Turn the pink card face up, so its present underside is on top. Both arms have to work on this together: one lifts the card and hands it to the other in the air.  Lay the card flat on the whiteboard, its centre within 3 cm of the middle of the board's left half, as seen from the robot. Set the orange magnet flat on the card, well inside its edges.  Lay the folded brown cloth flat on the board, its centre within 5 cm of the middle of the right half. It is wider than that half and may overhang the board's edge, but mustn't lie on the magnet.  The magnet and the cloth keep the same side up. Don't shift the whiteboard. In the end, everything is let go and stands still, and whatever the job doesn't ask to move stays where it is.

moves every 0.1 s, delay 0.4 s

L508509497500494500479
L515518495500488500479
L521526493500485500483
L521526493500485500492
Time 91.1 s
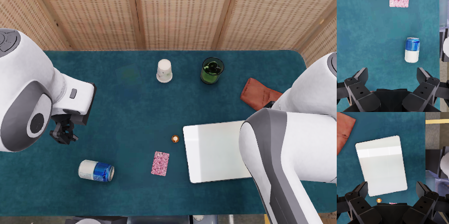C568 R561647289501600498491498400085e548561172 L437648302499600500486500401085e424563185

L521525494500484500500
L521525494501483500500
L521525494501483500500
L521526493500484500500
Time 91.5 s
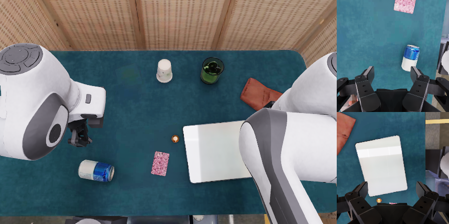C568 R561647289501600498491498400085e548561172 L443655300499600500503500400064e425562185

L522526493500483500500
L522525494500483499500
L522525493500483499500
L521525493500483500500
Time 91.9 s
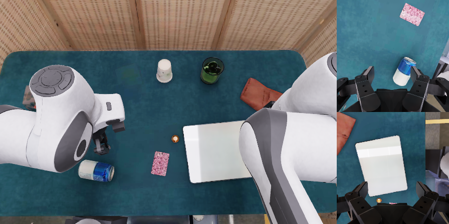C568 R561647289501600498491498400085e548561172 L452665297499600500528501404064e428562187

L522526494500483500500
L523526494501482500500
L522526493500482500500
L522525492500483500500
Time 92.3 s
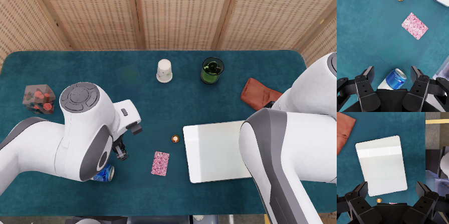C568 R561647289501600498491498400085e548561172 L460676294500600500552500415064e431560191

L522525493500483499500
L521525494501483500500
L520526494500483500500
L521525494500484500500
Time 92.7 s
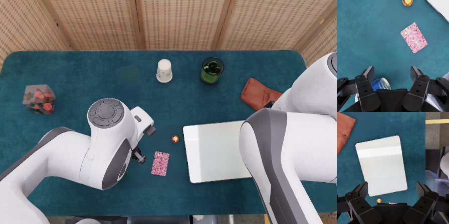C568 R561647289501600498491498400085e548561172 L470688290499600500575500434064e435557201

L522526494500484500500
L522526494500484500500
L513515497500491500500
L510513498500493500500
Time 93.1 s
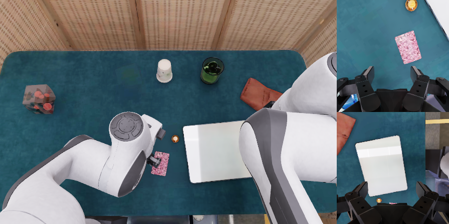C568 R561647289501600498491498400085e548561172 L478697287500600500588500452064e439556211

L510514498501491500500
L514518495500491500500
L508511499500495499500
L503507501500498500500
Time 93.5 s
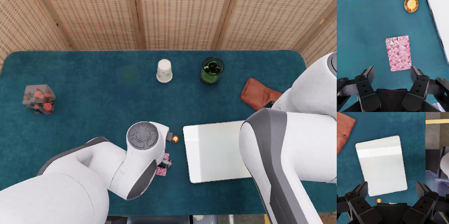C568 R561647289501600498491498400085e548561172 L484705285500600500595500469064e443555225

L503509499
L503512498500498500500
L502510501
L502507501
